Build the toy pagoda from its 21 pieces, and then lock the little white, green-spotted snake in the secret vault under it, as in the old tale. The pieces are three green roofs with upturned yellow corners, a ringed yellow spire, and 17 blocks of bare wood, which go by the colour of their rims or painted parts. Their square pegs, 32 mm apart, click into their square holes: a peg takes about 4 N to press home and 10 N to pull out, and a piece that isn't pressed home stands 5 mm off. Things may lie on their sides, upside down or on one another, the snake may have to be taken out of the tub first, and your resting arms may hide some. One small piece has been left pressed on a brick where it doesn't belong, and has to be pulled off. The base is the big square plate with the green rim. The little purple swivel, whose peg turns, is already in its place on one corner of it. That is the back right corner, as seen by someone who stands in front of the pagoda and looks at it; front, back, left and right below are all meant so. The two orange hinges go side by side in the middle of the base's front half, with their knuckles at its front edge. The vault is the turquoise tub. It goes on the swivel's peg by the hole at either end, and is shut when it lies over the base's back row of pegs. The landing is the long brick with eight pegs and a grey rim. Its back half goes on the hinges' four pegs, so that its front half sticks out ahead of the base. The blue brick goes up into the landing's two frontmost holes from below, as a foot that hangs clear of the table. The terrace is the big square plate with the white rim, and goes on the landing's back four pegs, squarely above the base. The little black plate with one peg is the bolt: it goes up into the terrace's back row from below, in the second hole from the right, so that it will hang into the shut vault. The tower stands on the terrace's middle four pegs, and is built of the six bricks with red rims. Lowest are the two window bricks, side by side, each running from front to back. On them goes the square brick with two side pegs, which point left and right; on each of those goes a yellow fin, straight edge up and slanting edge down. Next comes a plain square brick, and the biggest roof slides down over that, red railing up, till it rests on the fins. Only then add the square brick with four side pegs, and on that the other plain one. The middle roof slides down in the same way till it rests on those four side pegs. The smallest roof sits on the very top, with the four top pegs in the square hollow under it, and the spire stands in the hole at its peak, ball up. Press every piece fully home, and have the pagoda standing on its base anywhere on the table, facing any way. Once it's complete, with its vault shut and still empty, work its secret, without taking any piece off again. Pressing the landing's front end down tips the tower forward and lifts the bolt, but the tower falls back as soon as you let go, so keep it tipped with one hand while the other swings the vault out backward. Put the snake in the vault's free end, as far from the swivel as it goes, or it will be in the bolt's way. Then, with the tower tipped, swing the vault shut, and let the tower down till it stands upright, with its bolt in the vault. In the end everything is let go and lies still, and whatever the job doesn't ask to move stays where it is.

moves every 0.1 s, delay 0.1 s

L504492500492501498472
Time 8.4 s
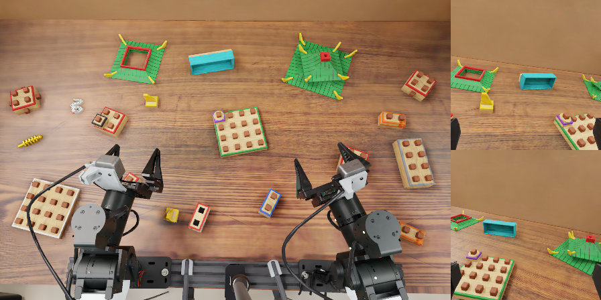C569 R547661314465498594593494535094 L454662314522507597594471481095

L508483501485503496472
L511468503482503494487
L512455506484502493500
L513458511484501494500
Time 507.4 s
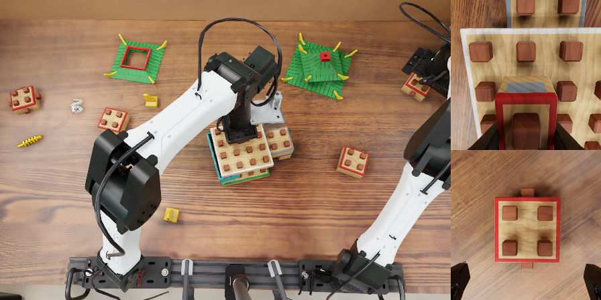C569 R635696372523592530578501437082 L508678325506600501528499404031

L500504499499500501490
L499506498
L498505498
L498505498
L499505498
L499505498
L499505498
L498505498
L498504498
L498504498
L499504498
L499504497
L498504498
L498504498
L498504498
L499504498
L499504498
L499504498
L498504498
L498504498
L498504498
L499504498
L499504498
L499504498
L498504498
L498504498
L498504498
L499504498
L499504498
L499502498
L499501498
L499500498
L499499498
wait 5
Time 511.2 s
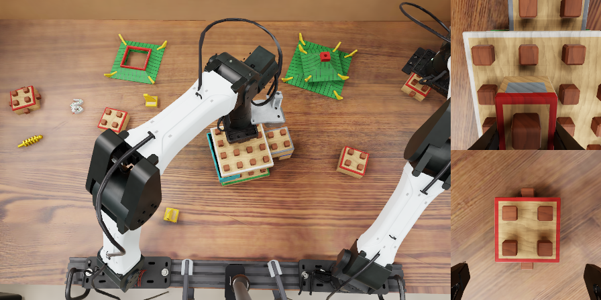C569 R635696372523592530578501437082 L508679325506600501528499404031

L501498501
L501495501
L501495501
L501495502
L501495501
L501495501
L501495501
L501495502
L501495501
L501495501
L501495501
L501495502
L501495502
L501496501
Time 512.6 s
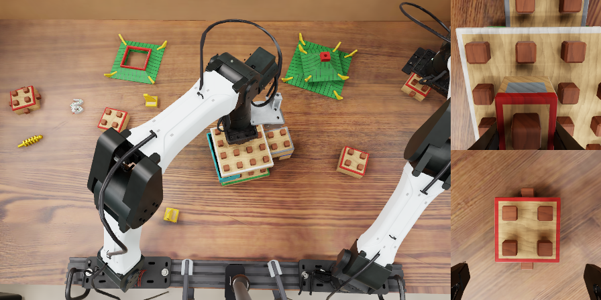C569 R635696372523592530578501437082 L508679325505600500528498404031

L501496501
L501496501
L501496501
L501497502
L501496501
L501497501
L501497501
L501496501
L501496501
L501496501
L501496501
L501497501
L501497501
L501497501
L501497501
L501497501
L501497501
L501497501
L501497501
L501497501
L500497501
L500497501
L500497500
L500497501
L500497501
L500497501
L500498501
L500498501
L501499500
L501499499
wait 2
L500500499
L500501499499500500490
L500503499
L500504499
L500504498
L500504498
L500504498
L499504498
L499504498
L500504498
L500504498
L499504498
L499504498
L499504498
L499504498
L499504498
L499504498
L499504498
L499502498
hold
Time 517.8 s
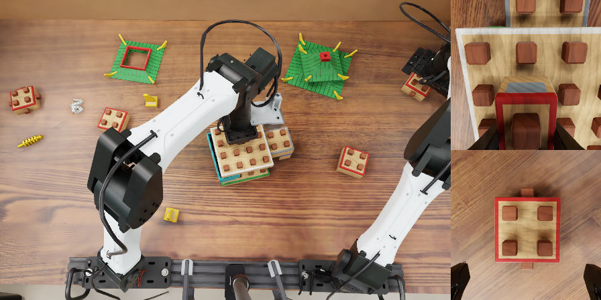C569 R635696372523592530578501437082 L508680325505600500528498404031

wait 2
L498507497497500502490
L496513495496500504490
L495517494495500505490
L494521493494500506490
L493523492493500506490
L493523493493500506490
L493525492493500507490
L492528491492500507490
L491530491491500508490
L490533490490500509490
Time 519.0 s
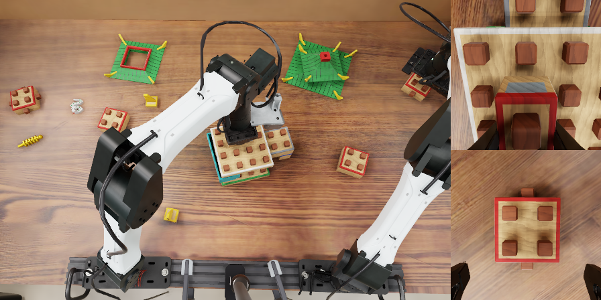C569 R635696372523592530578501437082 L508680325505600500528498404031

L490533490490500509490
L490532490491500509490
L491531490491500508490
L490531490491500508490
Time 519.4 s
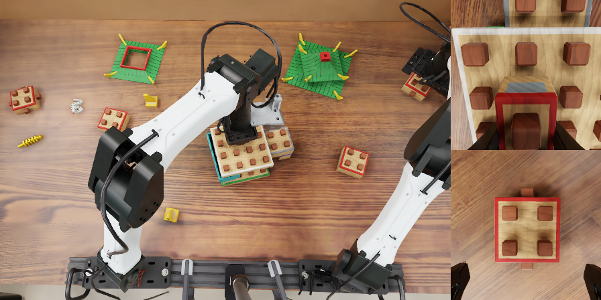C569 R635696372523592530578501437082 L508681325505600499528498404031

L490531490491500509490
L490531489491500509490
L490531490491500508490
L490531490491500508490
L490531490491500509490
L490534489490500509490
L489536488489500510490
L488537488489500510490
L488539487489500511490
L487542486488500511490
L487542486488500511490
L487542486489500510490
L487542487490500509490
L488541487491500508490
L488540487491501508490
L487541486490501509490
L487541486489501510490
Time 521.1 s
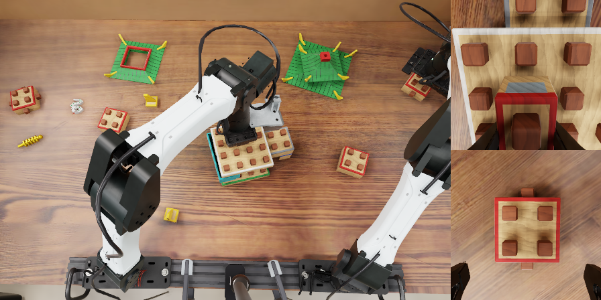C569 R635696372523592530578501437082 L508681325507600501528499404031

L488540487489501510490
L488540487489501510490
L488540487488501510490
L487540487488500510490
L488541487488500510490
L488541487489501510490
L491531490491501507490
L494520492494500505490
L497511495496500503490
L499501498499500501490
L499502498499500501518
L499502498499500501518
L498502499499500501515
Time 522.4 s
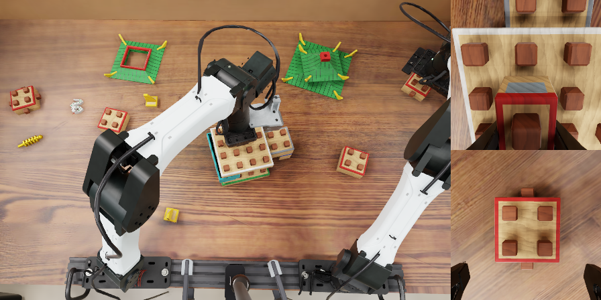C569 R635695372523592530578501437082 L508681325507600502528499404040

L498502499
L498502498
L499502498
L499496499
L499489500500500500500
L498475501
L499461504
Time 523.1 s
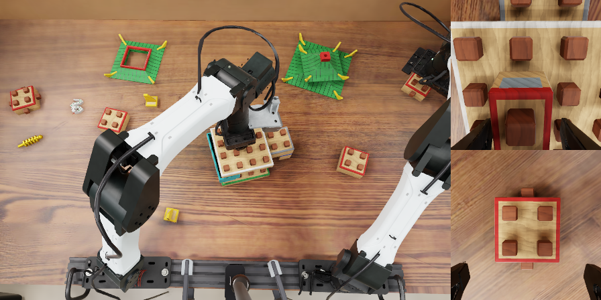C569 R635695372523592530578501437082 L507681323505600499528498404048

L495452507504495497500
L490452508504490497500
L481465507503483498500
L476475509504477498500
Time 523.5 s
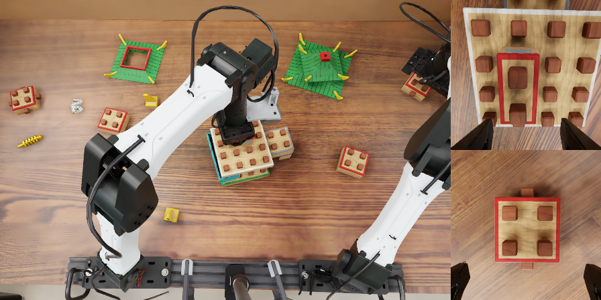C569 R635695372523592530578501437082 L504670323504600498532497405048

L472484507503474499538
L469491502501473500538
L468497499500472502517
L468498499500472502500
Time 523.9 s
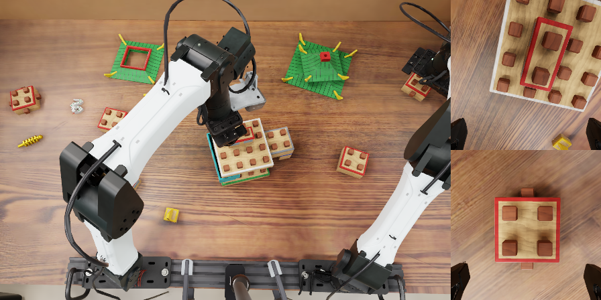C569 R635695372523592530578501437082 L497666324506600500555497416085

L469498500501471502500
L468498499502471501500
L468499498502471502500
L468499497501472502500
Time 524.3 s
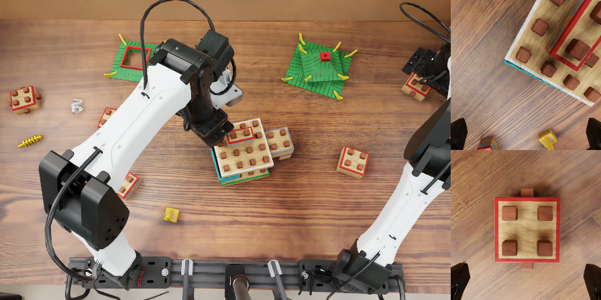C569 R635695372523592530578501437082 L488667324505600501576497435085

L469500497501472502500
L469501496501471502500
L470501494502471502500
L470501494502471502500
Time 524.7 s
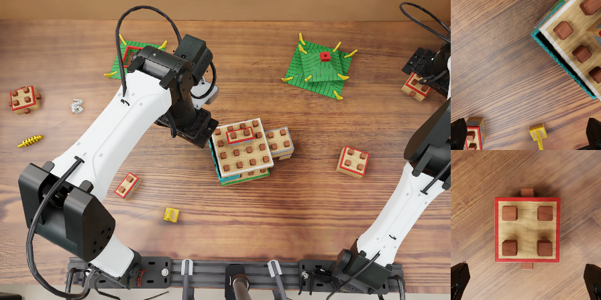C569 R635695372523592530578501437082 L480668323503600501591498458085

L470501493502471502500
L470502493502471502500
L471503492502471503500
L471504491501471503500
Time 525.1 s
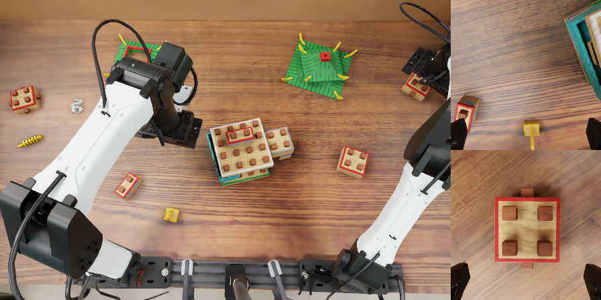C569 R635695372523592530578501437082 L471669321502600502599499485085

L471504490501471503500
L471505490502471502500
L472505489502472503500
L473505488502472503500
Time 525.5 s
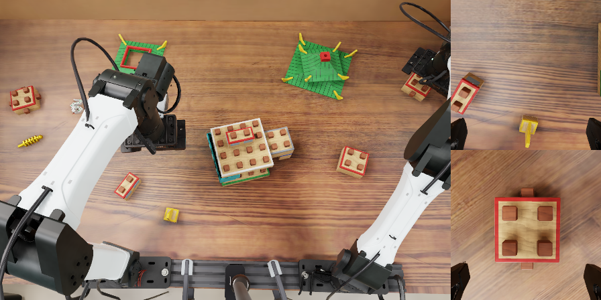C569 R635695372523592530578501437082 L463671318500600502599500514085

L474506488502472503500
L474507487502471503500
L474507486502471503500
L474508486502471503500
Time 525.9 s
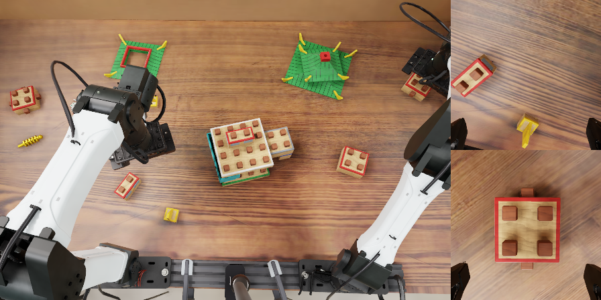C569 R635695372523592530578501437082 L456674314498600503591500540085

L475508486502471503500
L476509485501471503500
L477509484501471504500
L477510484501471504500
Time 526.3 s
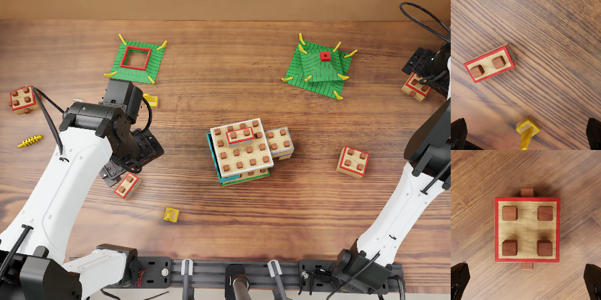C569 R635695372523592530578501437082 L449677310497600503576500565085

L478512485502472504500
L480514486502475504500
L484511489501480503500
L487511495500487503500
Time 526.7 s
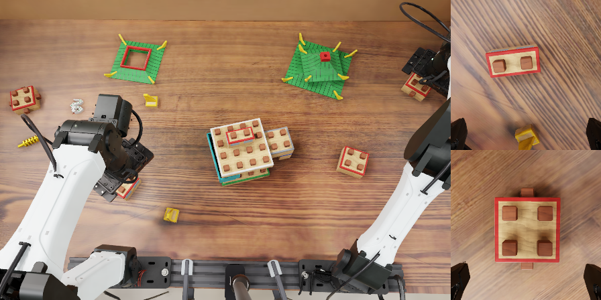C569 R635695372523592530578501437082 L443681305495600504557500582085

L490511500500493503500
L491511500500496503500
L492511499499497503500
L492510499498498503500
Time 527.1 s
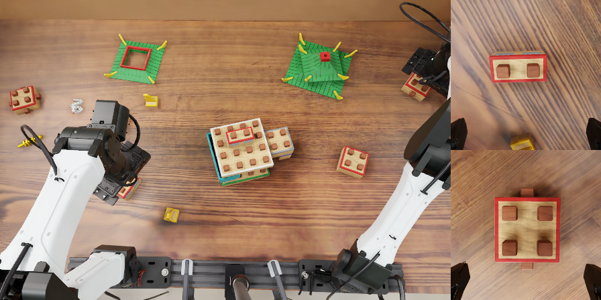C569 R635695372523592530578501437082 L442684305495600505551498586085

L492510499498498503500
L492511500498498503500
L493511499497499503500
L493508498497499503500
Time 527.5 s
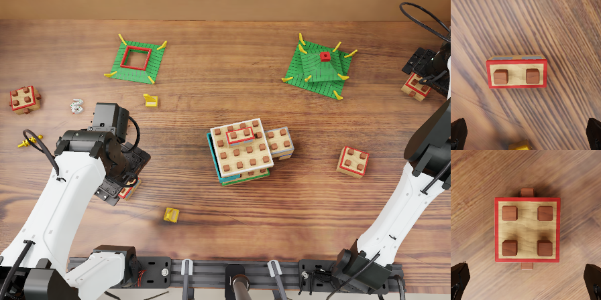C569 R635695372523592530578501437082 L441687306495600506550498587085

L493505498497499503500
L494503498498499503500
L494503498498499503500
L494503498498499503500
L494503499498499503500
L494503499498499503500
L494503499498499503500
L494503499498499503500
L494503499498499503500
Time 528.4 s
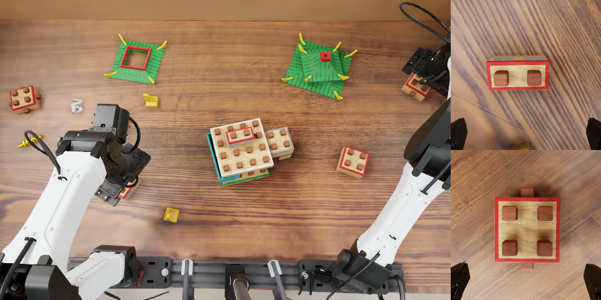C569 R635695372523592530578501437082 L441688306494600505550498587085

L495502499498500503500
L496502499
L497501499
hold
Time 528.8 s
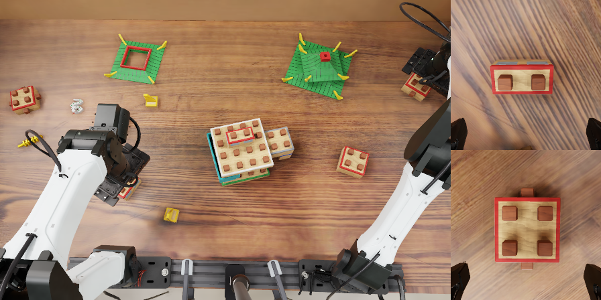C569 R635695372523592530578501437082 L440688306492600504549500587085

hold
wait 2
L498510500
L496520500
L495526498
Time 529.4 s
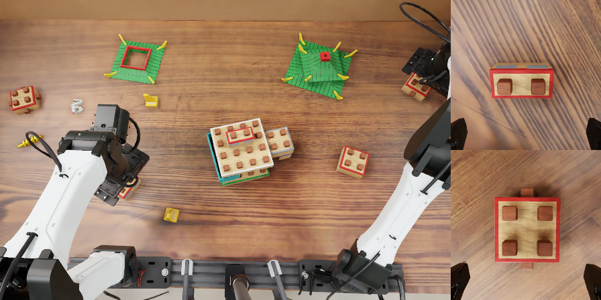C569 R635695372523592530578501437082 L439690306492600505549500587085

L496525497
L497521498
L498517499
L498513499
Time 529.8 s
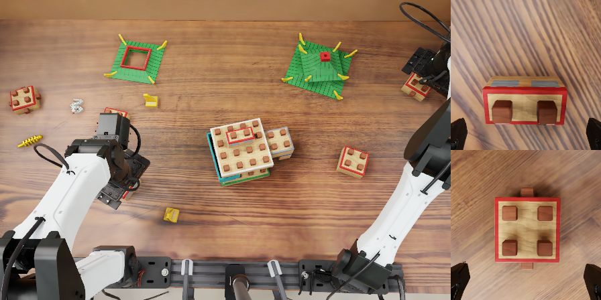C569 R635695372523592530578501437082 L438699306492600504548500588085

L499511499
L499509500
L500507500
L500506500
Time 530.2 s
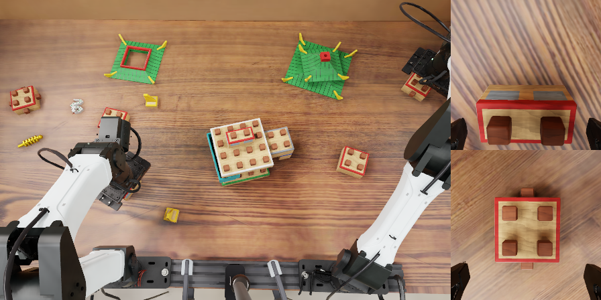C569 R635695372523592530578501437082 L437702306492600504548501588085

L499507500
L499508500
L500506499
L501503499
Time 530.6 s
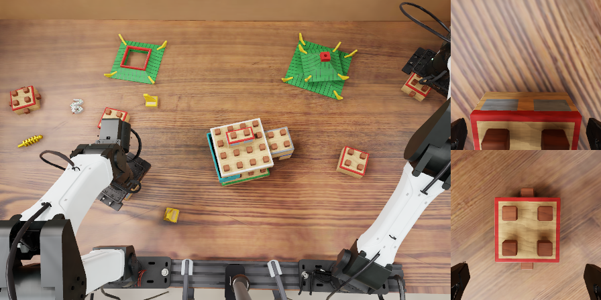C569 R635695372523592530578501437082 L437705306492600504548501588085

hold
hold
hold
L501500500500501500460
L500500500500500500460
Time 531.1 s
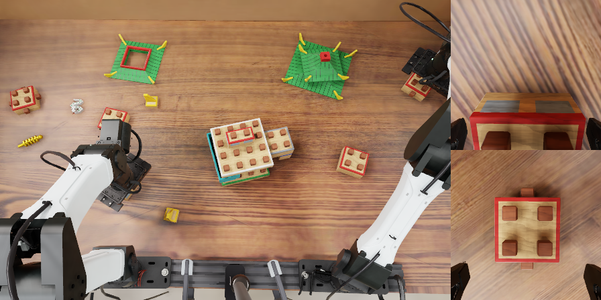C569 R635695372524592530578501437082 L437705306492600503549501587074

L500500500500500500460
L501500500501500500460
L501500500501500500460
L500500500500500500460
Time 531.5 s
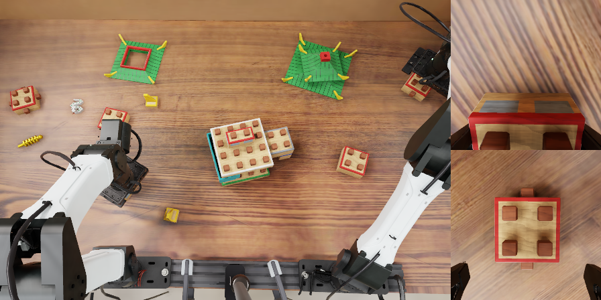C569 R635695372524592530578501437082 L437705306491600504549501587063

L500486500
L501472500
L505453512502503501490
L509438532507505501490
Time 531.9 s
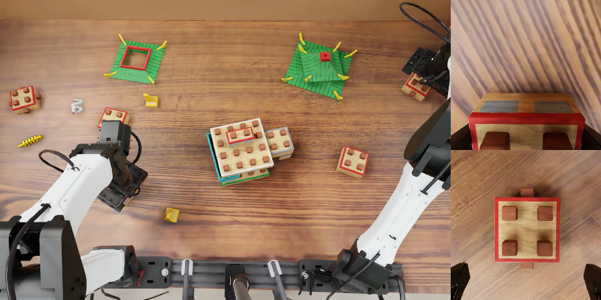C569 R635695372524592530578501437082 L437703302491600497549507587063

L519435546508508502490
L527440548507511503490
L535447546505512504490
L538450541503511504490
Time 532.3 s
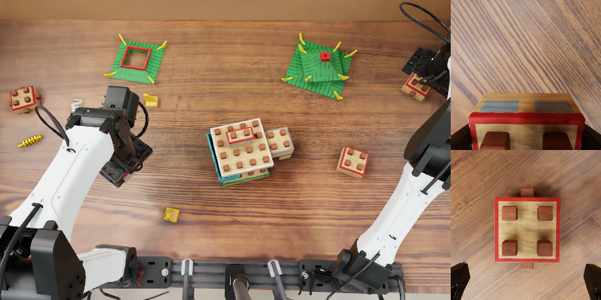C569 R635695372524592530578501437082 L444684313489599501559506580063

L542450537504511505490
L545451534505511505490
L543458527505510504490
L540465522505508503490
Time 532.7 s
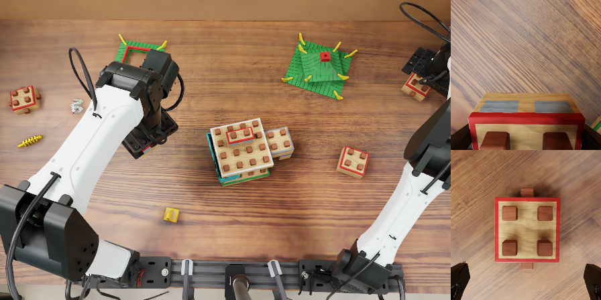C569 R635695372524592530578501437082 L459670323484599502572510569063

L537470517504507503490
L526478512504504502490
L529484510505505502490
L535488507504506502490
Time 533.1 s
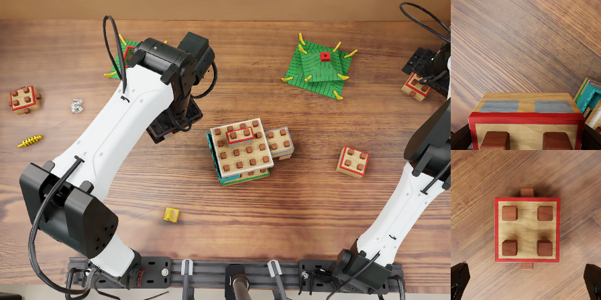C569 R635695372524592530578501437082 L470663327481598505578512561063

L544489508504509503490
L532492506504505502490
L531494504504505502490
L535494502505506502490
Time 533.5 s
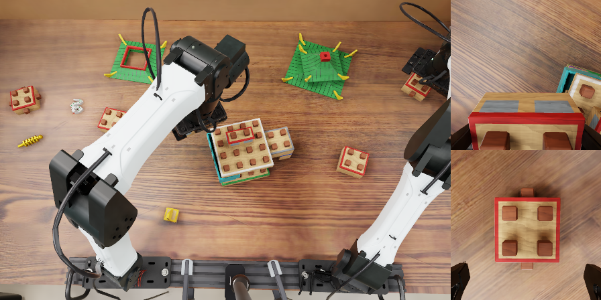C569 R635695372524592530578501437082 L482663327479597507584514553063

L543496502505508502490
L532496501504505501490
L531497499504505501490
L534497497504506501490
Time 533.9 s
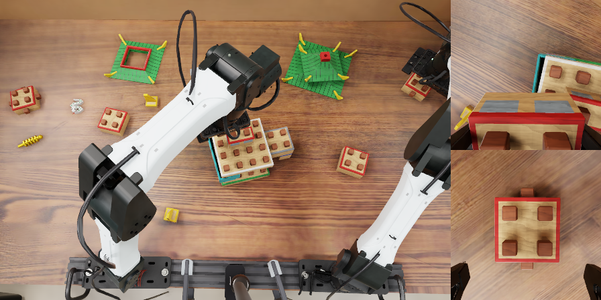C569 R635695372524592530578501437082 L494664326477597511588516545063

L542498495505508502490
L533498495504505501490
L529498494504504501490
L527497494504504500490
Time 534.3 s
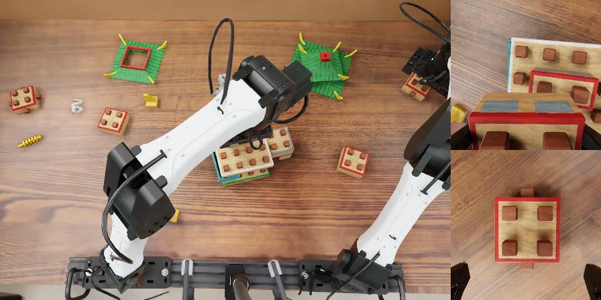C569 R635695372524592530578501437082 L505666323476596515592518536063

L527497495505504500490
L527498493504504500490
L521497495504503500490
L514499496503501500490
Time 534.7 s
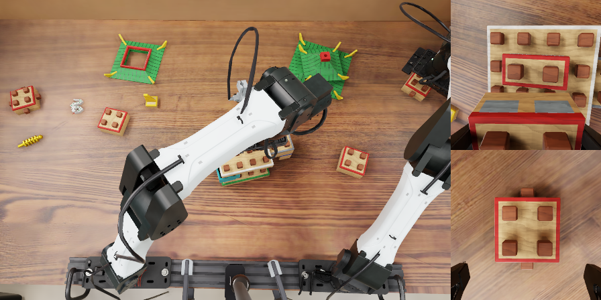C569 R635695372524592530578501437082 L513667320475595518593518531063

L509500497503500499490
L507501497503500499490
L505504496
L503505494
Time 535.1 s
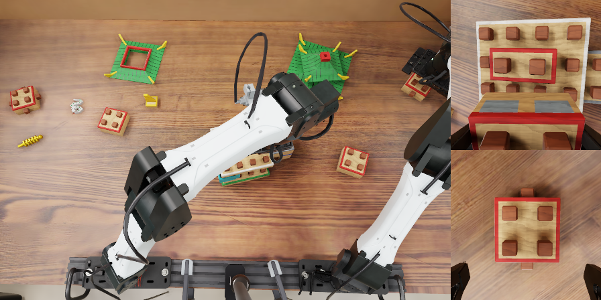C569 R635695372524592530578501437082 L515669319476595519594518529063

L503504494
L503501494
L502498495
L502495496
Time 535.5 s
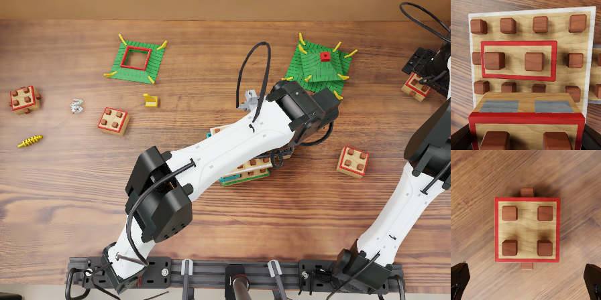C569 R635695372524592530578501437082 L515672318474595519594520529063

L502493497503500499490
L502492498503500498490
L502492498503500498490
L501491497503500498490
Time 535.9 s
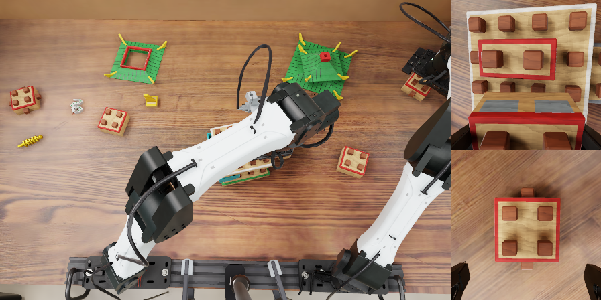C569 R635695372524592530578501437082 L515673318474595519594520529063

L501491497503500498490
L501490497503500498490
L502489498503500498490
L502488498503500498490
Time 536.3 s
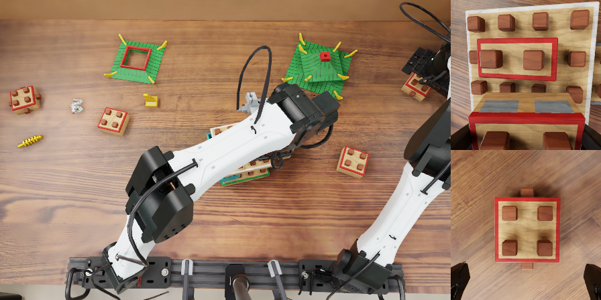C569 R635695372524592530578501437082 L515674318474595519594521528063

L502488498503500498490
L503488498503500498490
L503488498503500497490
L503488498503500497490
L503488498503500497490
L503488498503500497490
L503488498503500498490
L502489499503499498490
L502489499503499497490
L502489500503499497490
L502489499503499497490
L502489499503499497490
L501489499503499497490
L501489499503499498490
L501489499502499498490
L502489500503499497490
L502489499503499497490
L502489499503499497490
L502489499503499497490
L502489499503499497490
L501489499502499498490
L501489499502499498490
L502489500503500497490
